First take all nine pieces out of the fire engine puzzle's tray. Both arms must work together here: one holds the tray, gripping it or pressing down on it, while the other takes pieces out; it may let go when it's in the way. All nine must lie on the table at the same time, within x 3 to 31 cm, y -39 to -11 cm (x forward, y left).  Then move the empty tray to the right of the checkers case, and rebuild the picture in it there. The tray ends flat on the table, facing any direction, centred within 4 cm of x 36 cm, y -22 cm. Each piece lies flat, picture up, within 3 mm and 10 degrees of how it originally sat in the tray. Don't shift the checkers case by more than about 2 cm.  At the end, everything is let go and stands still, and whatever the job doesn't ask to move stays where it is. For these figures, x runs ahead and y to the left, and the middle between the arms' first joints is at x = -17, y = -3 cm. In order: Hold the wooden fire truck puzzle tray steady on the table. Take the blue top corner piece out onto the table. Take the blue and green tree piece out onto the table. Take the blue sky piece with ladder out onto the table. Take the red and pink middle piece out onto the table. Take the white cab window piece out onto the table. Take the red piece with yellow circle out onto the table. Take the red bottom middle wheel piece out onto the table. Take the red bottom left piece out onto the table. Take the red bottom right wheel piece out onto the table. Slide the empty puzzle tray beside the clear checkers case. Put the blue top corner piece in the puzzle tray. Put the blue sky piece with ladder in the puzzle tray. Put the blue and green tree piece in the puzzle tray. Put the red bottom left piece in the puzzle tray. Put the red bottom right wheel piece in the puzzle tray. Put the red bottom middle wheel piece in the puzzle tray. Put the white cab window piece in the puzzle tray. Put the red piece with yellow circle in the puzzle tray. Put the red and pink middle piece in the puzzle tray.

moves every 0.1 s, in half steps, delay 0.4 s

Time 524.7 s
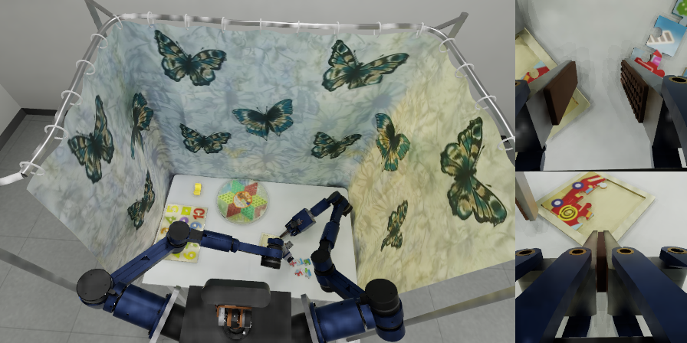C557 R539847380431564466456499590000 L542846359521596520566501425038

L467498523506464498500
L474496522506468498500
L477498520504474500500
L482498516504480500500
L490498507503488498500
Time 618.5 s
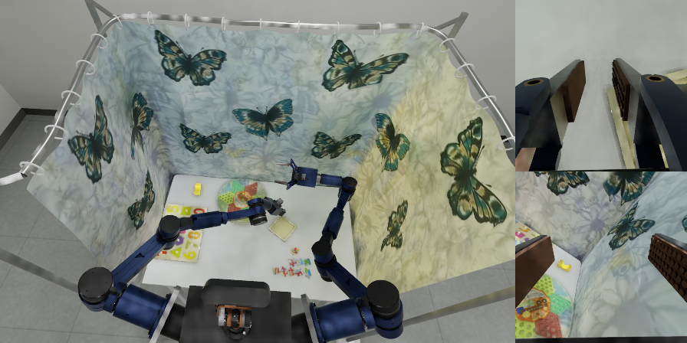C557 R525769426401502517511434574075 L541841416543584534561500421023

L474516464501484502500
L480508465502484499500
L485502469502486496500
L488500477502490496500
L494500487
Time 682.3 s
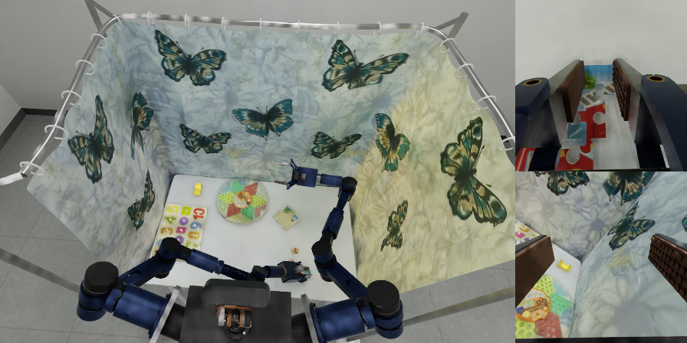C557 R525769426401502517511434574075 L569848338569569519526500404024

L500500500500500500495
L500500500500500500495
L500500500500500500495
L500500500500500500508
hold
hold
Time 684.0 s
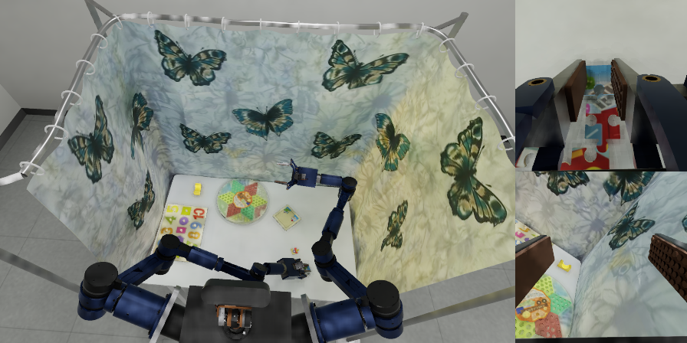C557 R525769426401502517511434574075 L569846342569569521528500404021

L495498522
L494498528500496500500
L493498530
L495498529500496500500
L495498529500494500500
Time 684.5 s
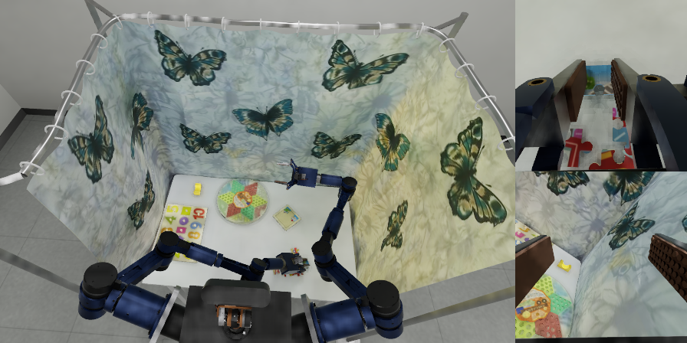C557 R525769426401502517511434574075 L567844348568569523532501405021

L494498528
L492500529500496500500
L495500522
L497500521500496500500
L496500527
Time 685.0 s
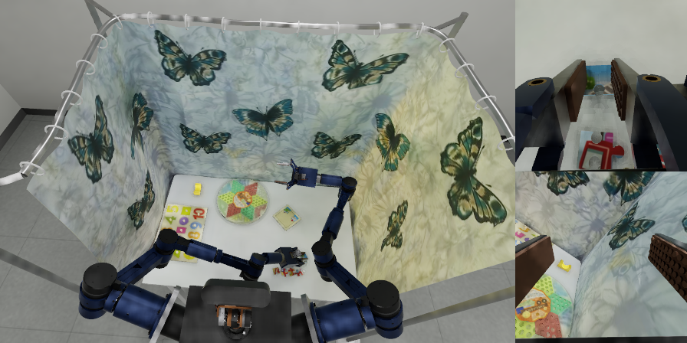C557 R525769426401502517511434574075 L566844356567569526535501406021

L492500529500496500500
L492498529
L495498529500496500500
L493498530500494500500
L495500529
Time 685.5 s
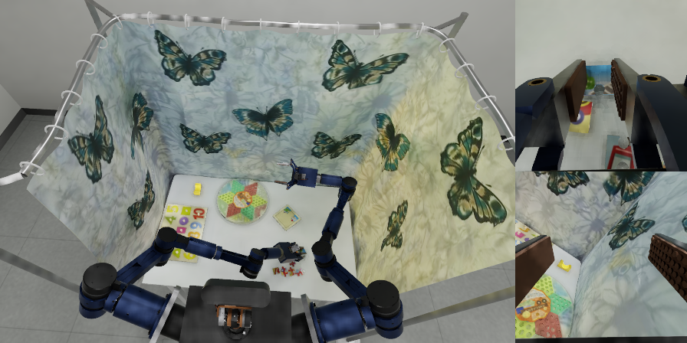C557 R525769426401502517511434574075 L565844362566569528538500408021

L497500521
L495500522500496500500
L495500525
L494500528500496500500
L493500530500494500500
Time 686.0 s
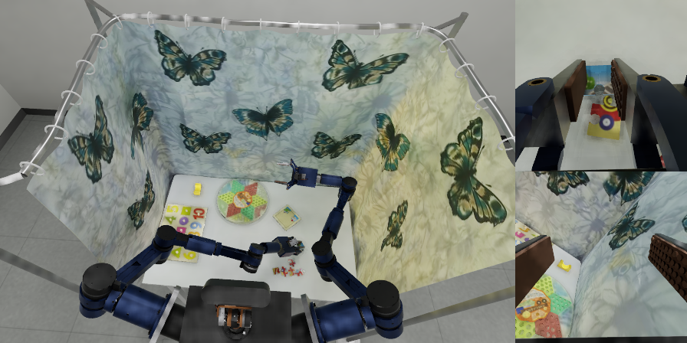C557 R525769426401502517511434574075 L563844369565569530542500409021

L495500529
L494498528500496500500
L494498528
L495500522500496500500
L495500522
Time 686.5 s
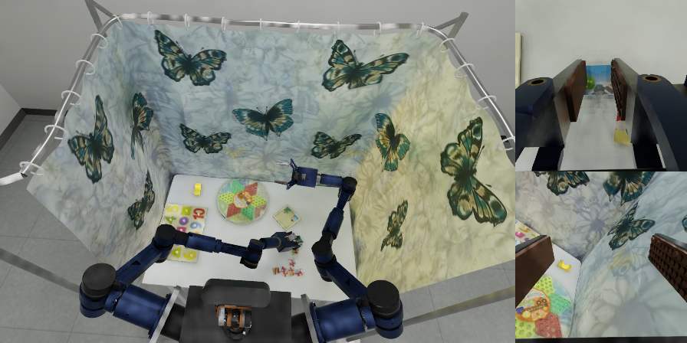C557 R525769426401502517511434574075 L562844376564569533545500411021

L495500525500496500500
L494500528
L495500529500496500500
L495500529500494500500
L494500528
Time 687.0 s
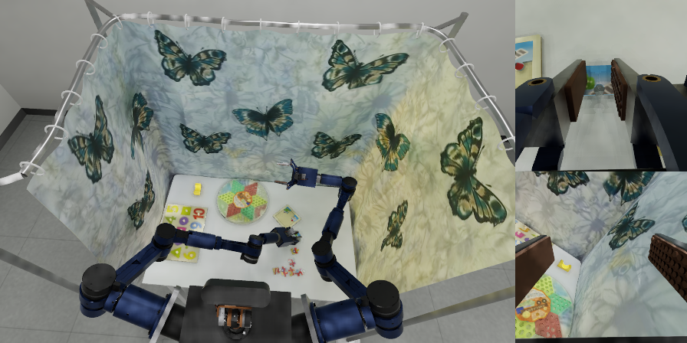C557 R525769426401502517511434574075 L560844383563569535548500412021

L496500527500496500500
L497500521
L497500521500498500500
L496500524500496500500
L494500528
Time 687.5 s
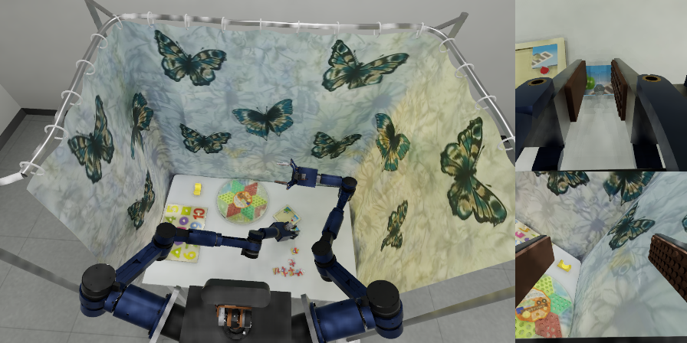C557 R525769426401502517511434574075 L559844391562569537551500414021

L494500528500496500500
L492500529
L496502527500496500500
L494502528500494500500
L498500518
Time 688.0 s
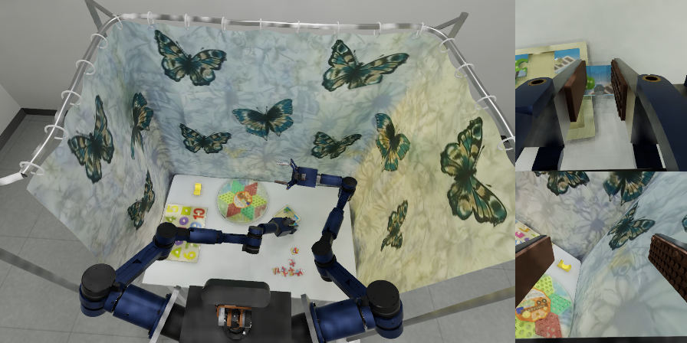C557 R525769426401502517511434574075 L557844397560570539554500416021

L498500518
L496502519500498500500
L496502519500496500500
L498500518
L498500516502498499500
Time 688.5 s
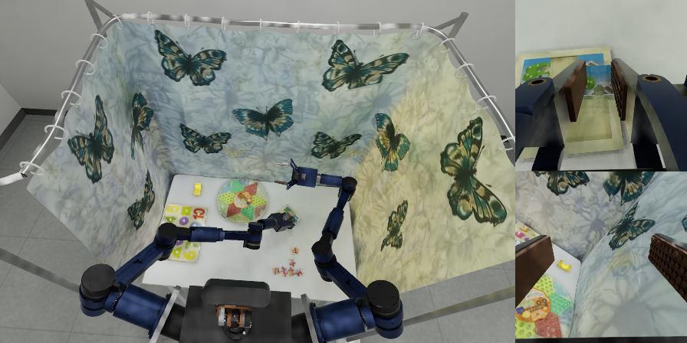C557 R525769426401502517511434574075 L556844404559570541557500418021

L497500514
L497500514500498500500
L499500513
L499502510
L498502508500498500500
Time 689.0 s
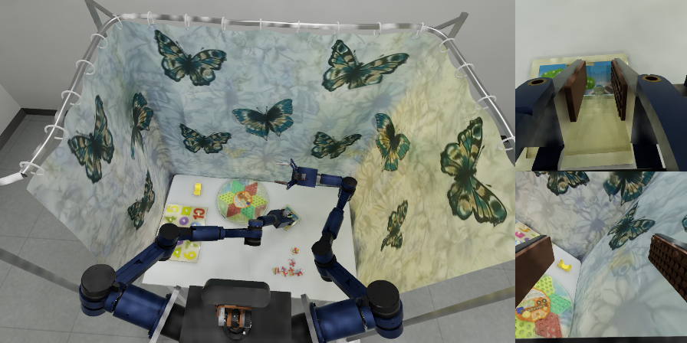C557 R525769426401502517511434574075 L555844409558569543559500419021

L498500508
L500500507
L499500506
L499500506500498500500
L499500506
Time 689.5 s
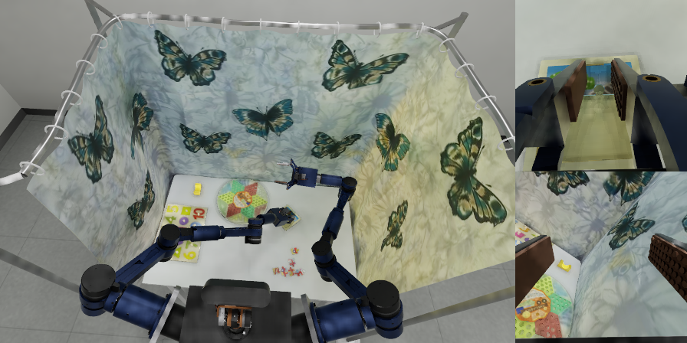C557 R525769426401502517511434574075 L554845411558569544560500420021

L499500506
L499500506
L500500504
L500500504
L499500506
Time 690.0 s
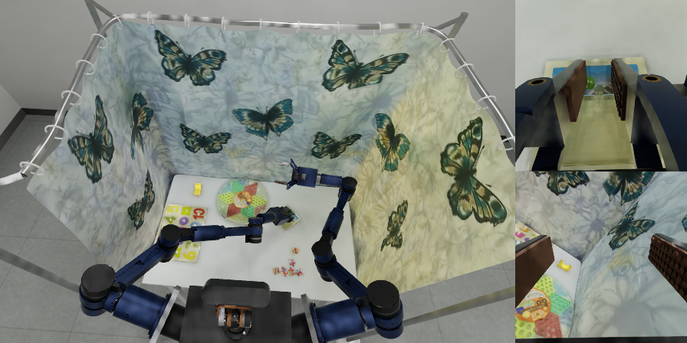C557 R525769426401502517511434574075 L554845413557569544561500421021

L498500504500498500500
L498502501
L502504499
L502504499
L500504500
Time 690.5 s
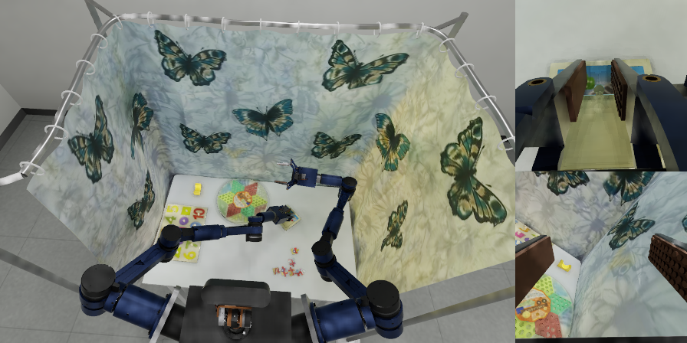C557 R525769426401502517511434574075 L554845414557569544561500421021

L500504500
hold
hold
hold
hold
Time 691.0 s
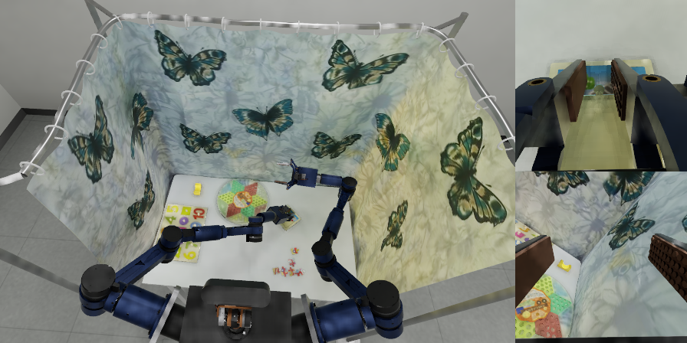C557 R525769426401502517511434574075 L554846415557569545562500421021

L500502500
L502504499
L502504499
L501504497
L501504497
L502504499
hold
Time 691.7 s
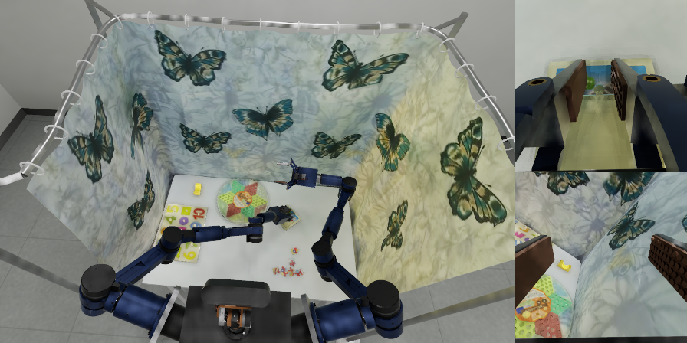C557 R525769426401502517511434574075 L554846414557569545562500421021

hold
hold
hold
L500500500500498500518
L500500500500498500518
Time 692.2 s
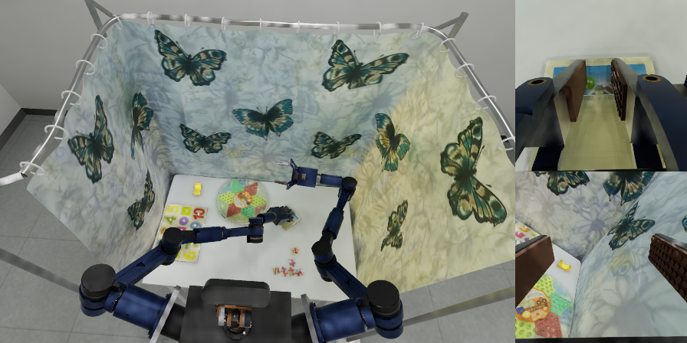C557 R525769426401502517511434574075 L554847414557569545562500421021

L502500499500500500513
hold
hold
hold
hold
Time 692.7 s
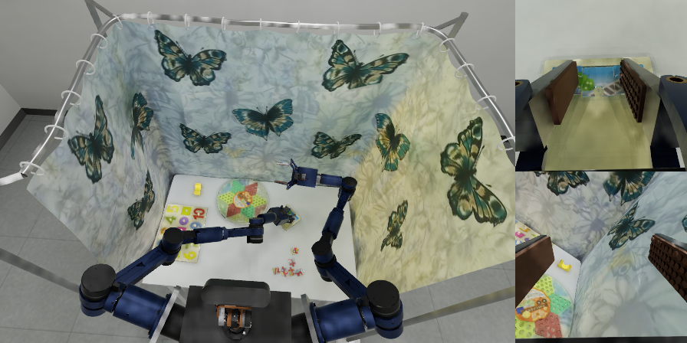C557 R525769426401502517511434574075 L555847414557569545562500422037

L499498498
L500496500
L493496512502500503500
L485498521505498504500
L485500524507498503500
L489502516
L496506505
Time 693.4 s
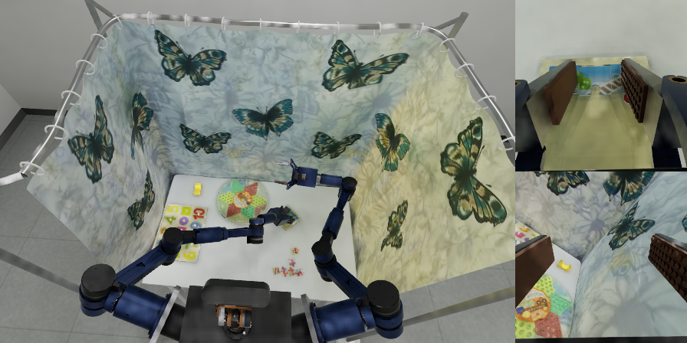C557 R525769426401502517511434574075 L554847414556569545562501422038

L498508501
L500506507
L501502513
L503496508
L501492502
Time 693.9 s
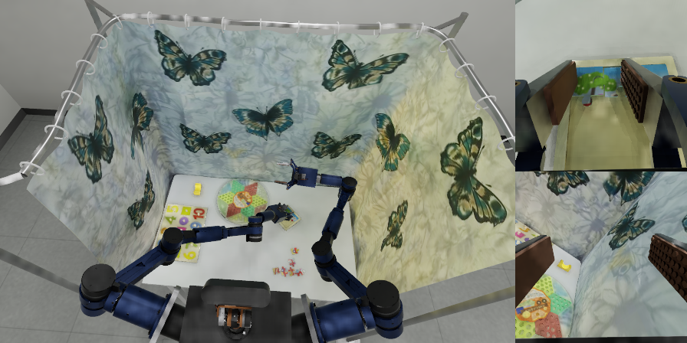C557 R525769426401502517511434574075 L552847418554569548563504422038

L498492494
L497494488
L497496488497500499500
L498496489
L498496489
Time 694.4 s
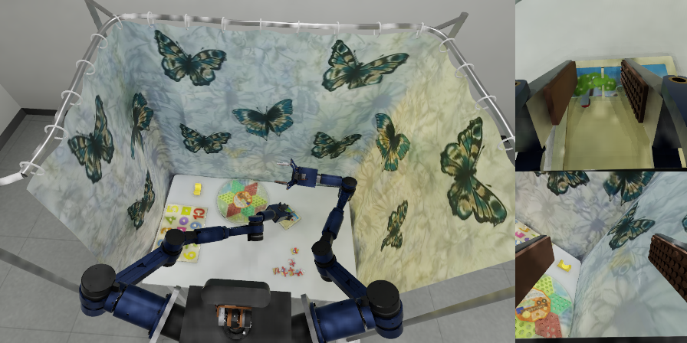C557 R525769426401502517511434574075 L552847419555569548563504422038

L498496489
L497496492
L498496494499500498500
L498498494
L497498495
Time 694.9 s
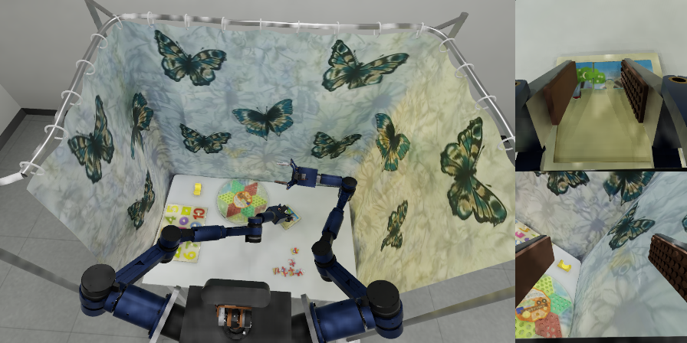C557 R525769426401502517511434574075 L552846415555569547563503422038

L498498494
L498498497
L498498497
L500498496499500498500
L500498496
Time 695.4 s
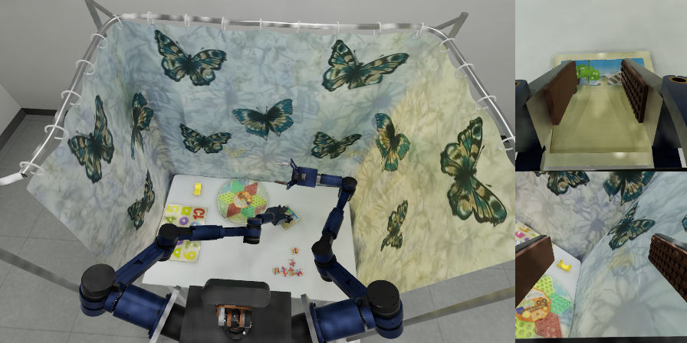C557 R525769426401502517511434574075 L552845414555569546563502422038

L498500497
L498498497
L498498497
L498498497
L500500496497500499500
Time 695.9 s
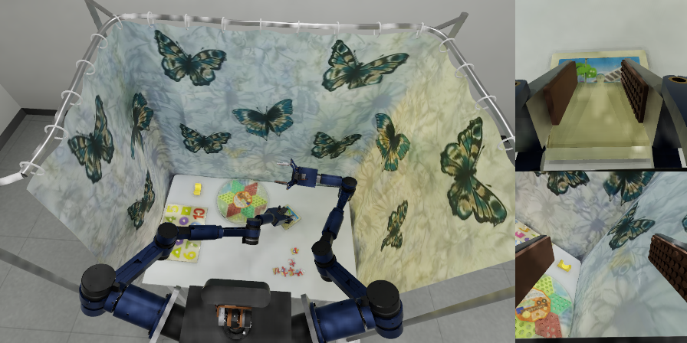C557 R525769426401502517511434574075 L551844412556569546563501422038

L500500496
L501498497
L499498498
hold
hold
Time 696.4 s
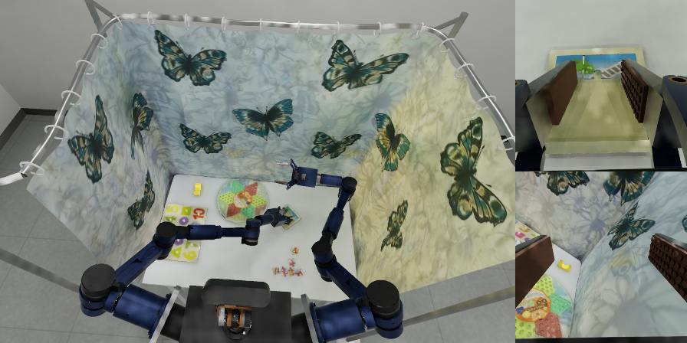C557 R525769426401502517511434574075 L551844411556569545563500422038

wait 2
L499500491
L498500468498504504500
L495498437494512509500
L489496412493514512500
L481494400493516514500
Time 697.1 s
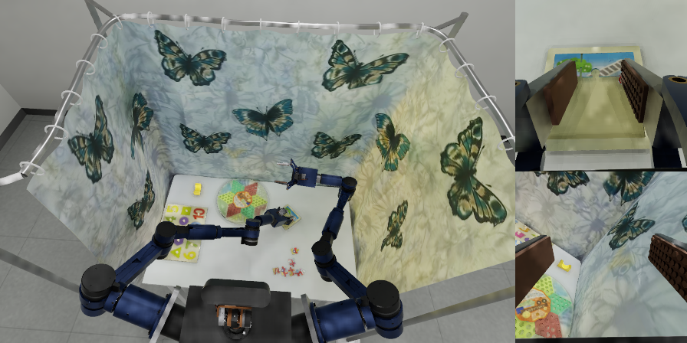C557 R525769426401502517511434574075 L551844410556569545563500422038

L472494394493518514500
L468494402494518513500
L468494421495516510500
L479496452497508507500
L492498484
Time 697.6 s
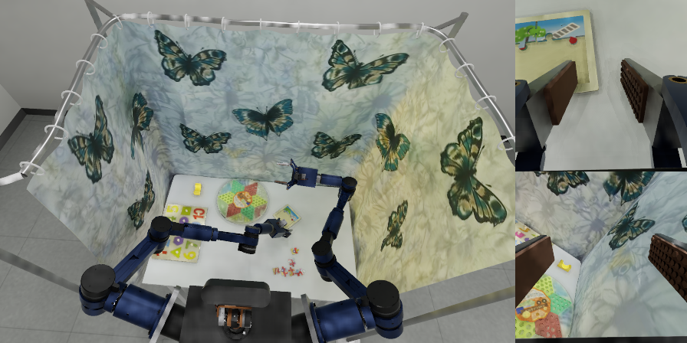C557 R525769426401502517511434574075 L547844389553577535553501415038

hold
hold
hold
hold
L488512427494512509500
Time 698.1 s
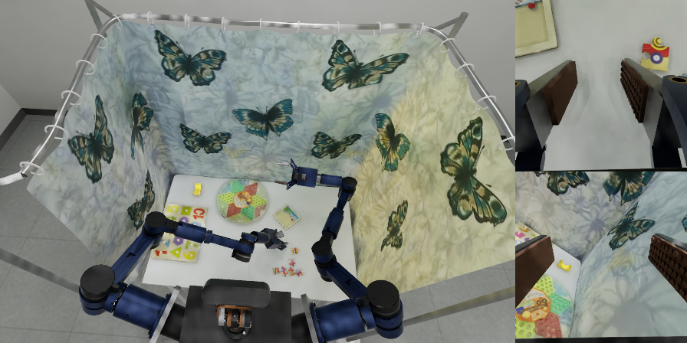C557 R525769426401502517511434574075 L542843375551582528545502411038

L454530289483534530500
L438526264483540532500
L469508377493522514500
L494500475
hold
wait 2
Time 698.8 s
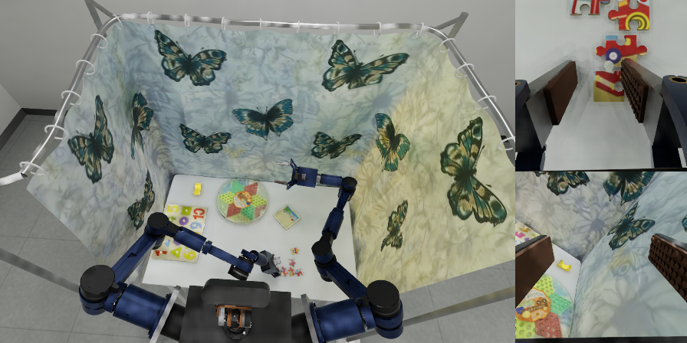C557 R525769426401502517511434574075 L534847341540591511527500404038

L500502500
L500504500
L502506499
L502504499
L500502500
L500504500
L500504500500500500495
L500500500500500500495
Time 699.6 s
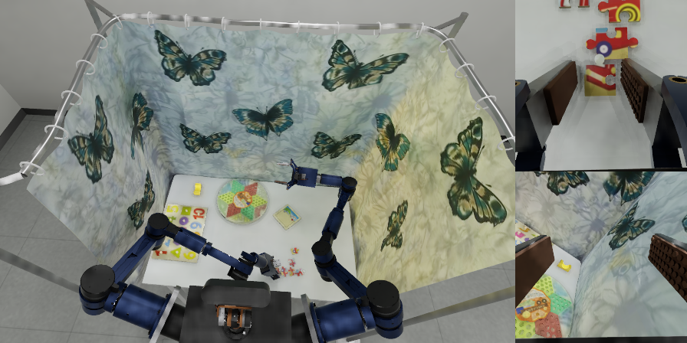C557 R525769426401502517511434574075 L533848340540591511526501403038

L500500500500500500495
L500500500500500500495
L500500500500500500495
L500500500500500500495
L500500500500500500495
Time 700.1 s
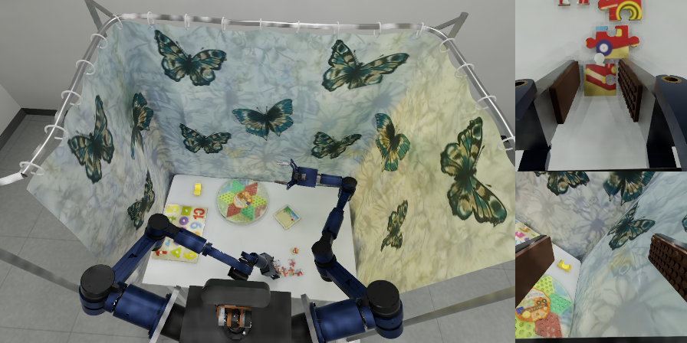C557 R525769426401502517511434574075 L533849340539591511526500404033

L500500500500500500495
hold
hold
hold
hold
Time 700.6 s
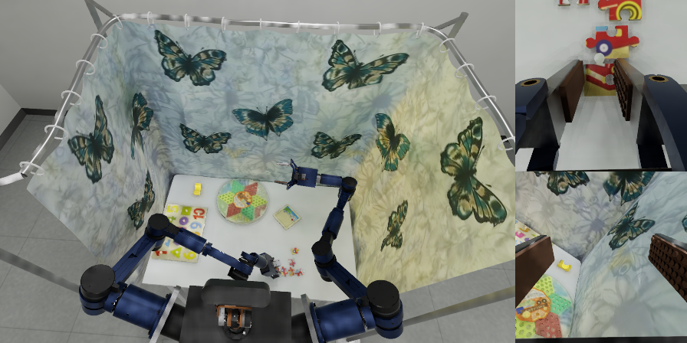C557 R525769426401502517511434574075 L533849340539591511526500404025

L500502500
L500504500
L500504500
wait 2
L500500500500500500495
L500500500500500500495
L500500500500500500495
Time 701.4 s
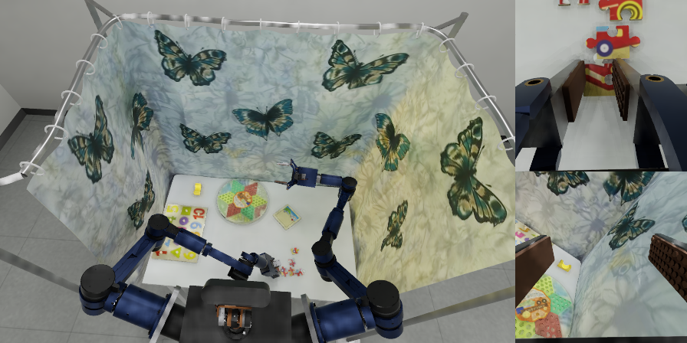C557 R525769426401502517511434574075 L533849340540591512526501404023

L500500500500500500495
L500500500500500500495
L500500500500500500495
L500500500500500500508
hold
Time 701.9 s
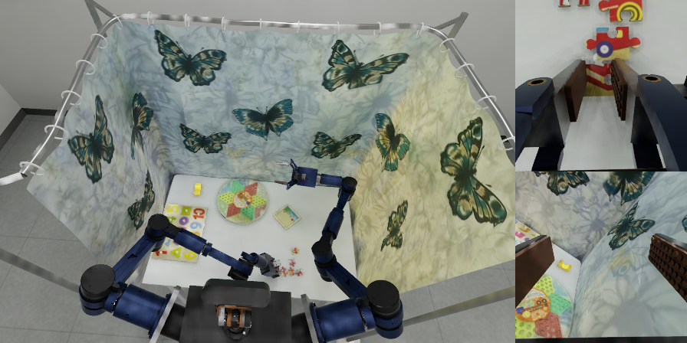C557 R525769426401502517511434574075 L534849340540591512526501403021

hold
hold
L500492500
L500486500
L502486511
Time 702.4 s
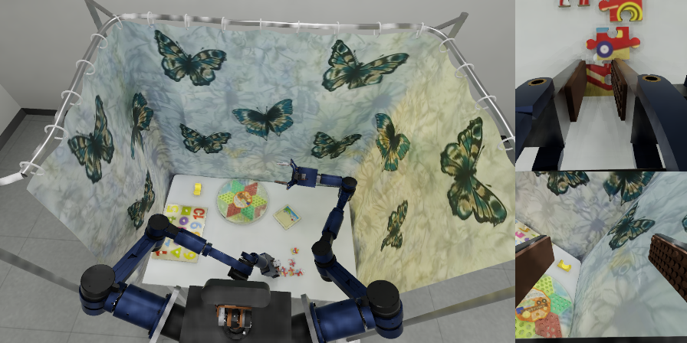C557 R525769426401502517511434574075 L534849340540591512526501403021

L502490525500498500500
L502492529500494500500
L501492528
L503492527501496497500
L502492529
L501492528502496499500
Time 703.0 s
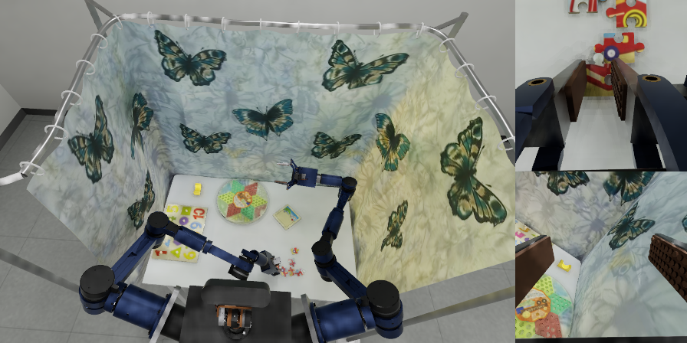C557 R525769426401502517511434574075 L534847343539591512527500404021

L502494518
L502498518500496500500
L502498525
L502498529502496499500
L502498529502494499500
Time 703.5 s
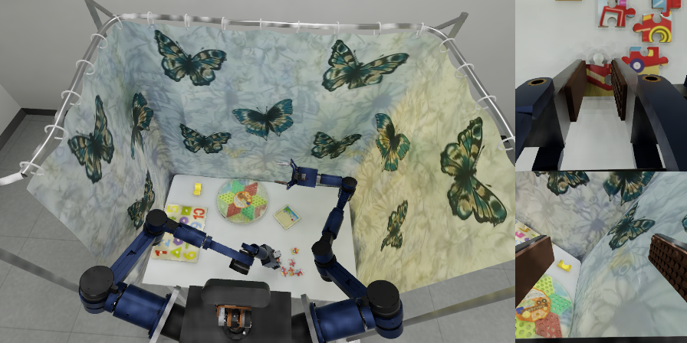C557 R525769426401502517511434574075 L534845350540591513531501405021

L501500528499494498500
L502498529
L501498528502496499500
L501498528502494499500
L503500527
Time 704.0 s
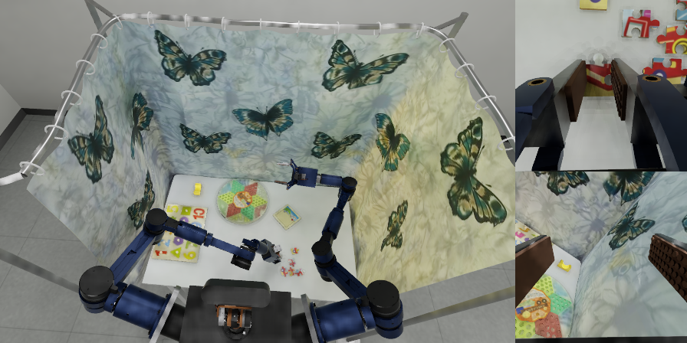C557 R525769426401502517511434574075 L535844356540590515535501406021

L502500529502496499500
L502500529502494499500
L503500527
L503498527499496498500
L503498527499494498500
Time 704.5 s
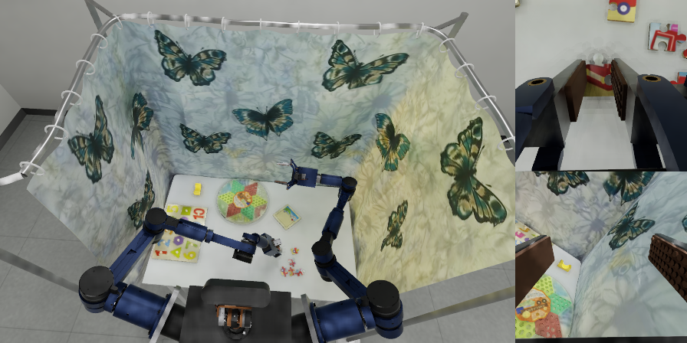C557 R525769426401502517511434574075 L535844364540590517538501408021

L501500528502494499500
L501500528
L503500527500496500500
L504500528500494500500
L504498528502496499500
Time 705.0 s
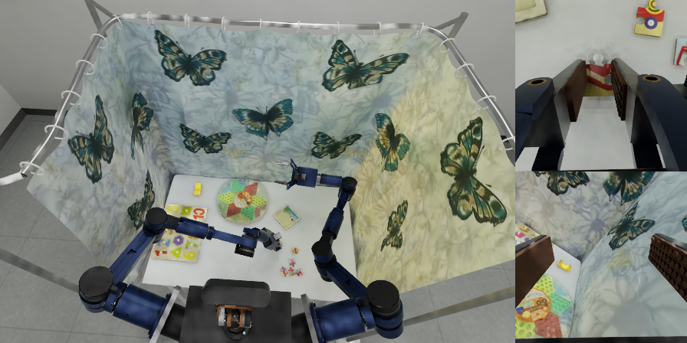C557 R525769426401502517511434574075 L536844371540589520543501410021

L501500528501496497500
L501500528
L502500525500496500500
L503500527500494500500
L503500527502494499500
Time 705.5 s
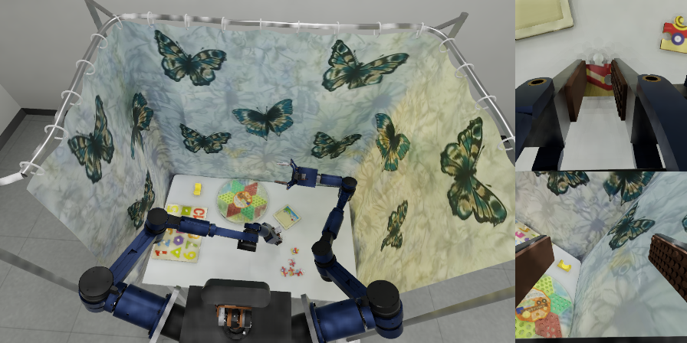C557 R525769426401502517511434574075 L536844379540589522546501411021

L504500528
L504500528500496500500
L503502527499494498500
L502500525
L500500526502496499500
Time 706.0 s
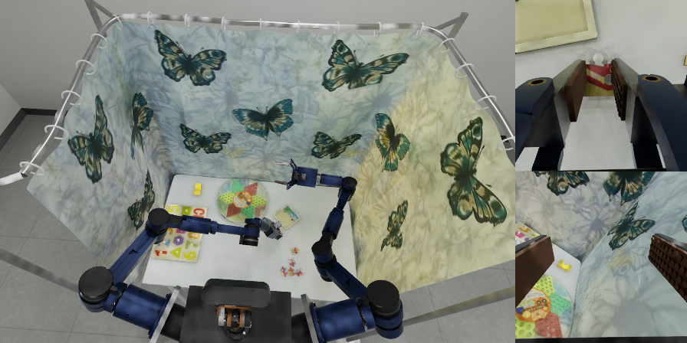C557 R525769426401502517511434574075 L537844386540588524550501413021

L503500527
L503502527500496500500
L503502527499494498500
L503500527501494497500
L503500527
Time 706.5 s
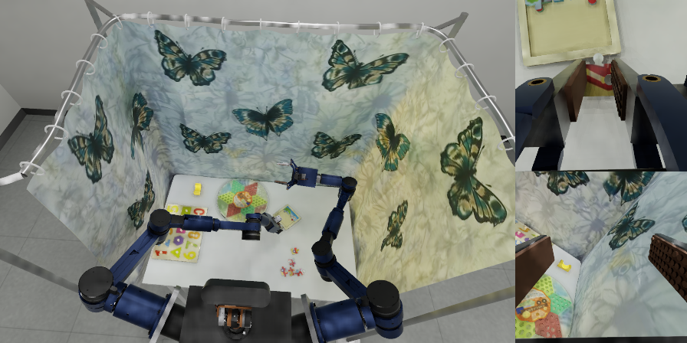C557 R525769426401502517511434574075 L537844394540588526553501415021

L504502524500496500500
L503502515
L501500513
L502500518502498499500
L502502518
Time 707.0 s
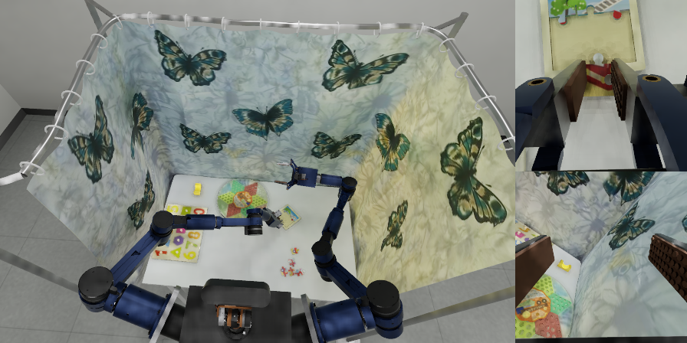C557 R525769426401502517511434574075 L538844401540587528557501418021

L503502515500496500500
L503502515
L503500512
L502500511501498497500
L502502511
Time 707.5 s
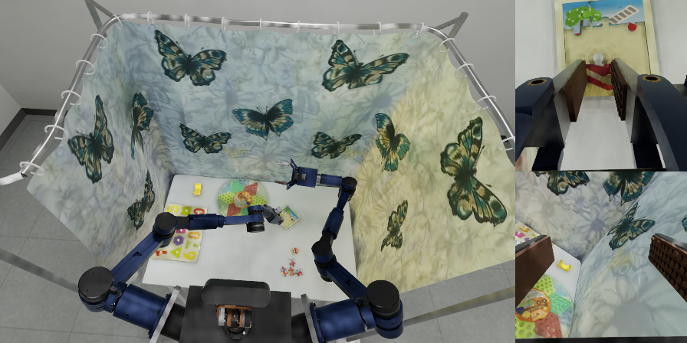C557 R525769426401502517511434574075 L538844406540587530559501419021

L501502509
L501500509
L500500507500498500500
L500500507
L500502504
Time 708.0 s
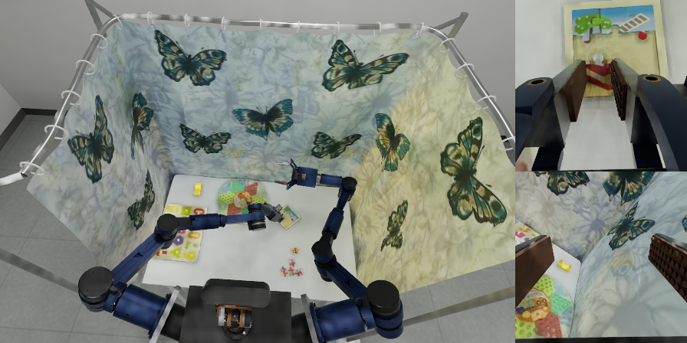C557 R525769426401502517511434574075 L539844409540586531560500420021

L500502504
L502500506
L502500506500498500500
hold
L501500502
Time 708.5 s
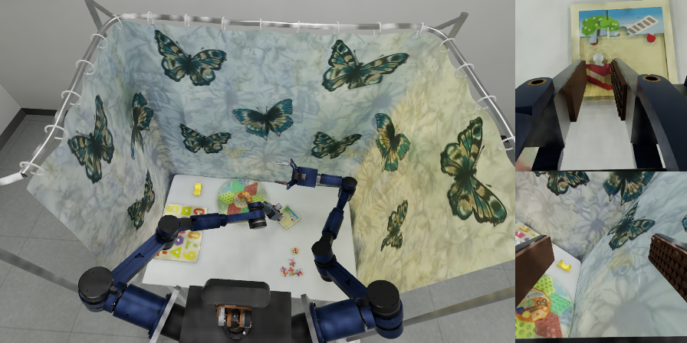C557 R525769426401502517511434574075 L539845411540587531561500421021

L500500504
L500500504
L501502502
L500504500
L502504499
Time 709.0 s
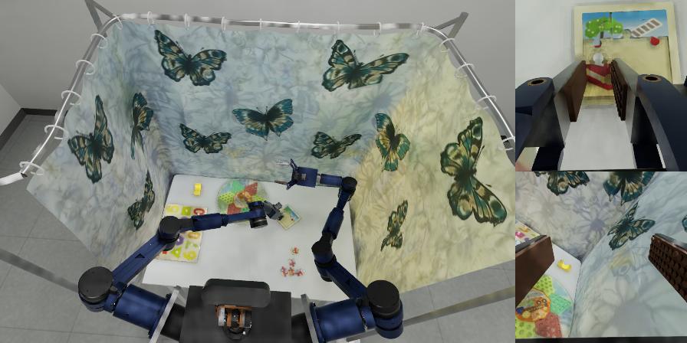C557 R525769426401502517511434574075 L539845412539587531562500421021

L500504500
L500504500
hold
hold
hold
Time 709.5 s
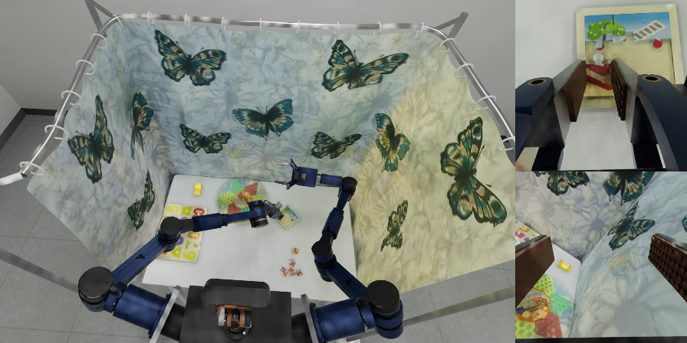C557 R525769426401502517511434574075 L539845413539586531562501421021

hold
L502502499
L502504496500498500500
L502504496
L501504497
L501504497
L501504497
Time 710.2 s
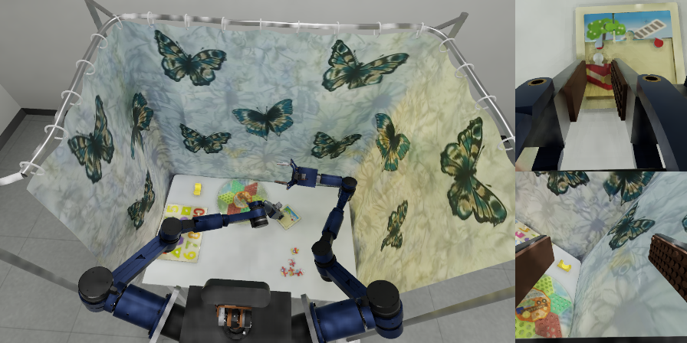C557 R525769426401502517511434574075 L539846413539586531562500421021

L501504497
L501504497500498500500
hold
hold
hold
